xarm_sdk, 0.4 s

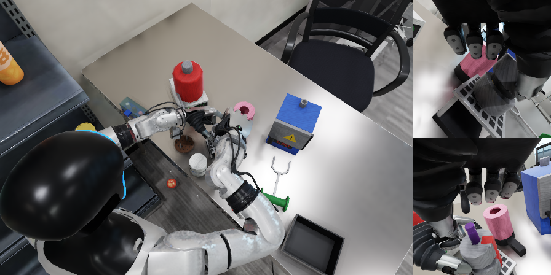R 350 -121 164, 24 68 -70, -94 33 0, 30, tips 11 -81 138, 11 -127 136, 15 -88 86, 26 -92 78, 38 -100 70. L 360 -110 97, -41 -78 -48, 89 -46 -1, 49, tips 1 73 132, 2 140 132, 11 95 81, 26 99 78, 41 102 69. Camera 1 -184 781, 43 13 -89, 28 -96 0
right.set_servo_cartesian([350.4, -121.2, 164.3, -179.6, 45.9, -109.2])
right.set_gripper_position(289)
right.move_thumb(11.3, -81.2, 137.8)
right.move_index(11.4, -126.8, 135.9)
right.move_middle(14.9, -87.8, 85.6)
right.move_ring(26.3, -92.4, 77.9)
right.move_little(38.0, -100.1, 69.8)
left.set_servo_cartesian([360.0, -109.9, 97.0, -178.3, 61.2, 64.1])
left.set_gripper_position(453)
left.move_thumb(1.0, 72.9, 132.1)
left.move_index(1.9, 140.4, 132.0)
left.move_middle(11.1, 95.0, 81.1)
left.move_ring(26.1, 99.1, 77.7)
left.move_little(40.5, 102.4, 68.6)

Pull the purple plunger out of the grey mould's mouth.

right.set_servo_cartesian([357.8, -116.0, 161.5, -180.3, 45.5, -109.8])
right.set_gripper_position(272)
right.move_little(38.0, -100.1, 69.7)
left.set_servo_cartesian([363.6, -109.2, 97.0, -179.1, 61.8, 61.2])
left.set_gripper_position(333)
left.move_index(1.9, 140.3, 132.0)
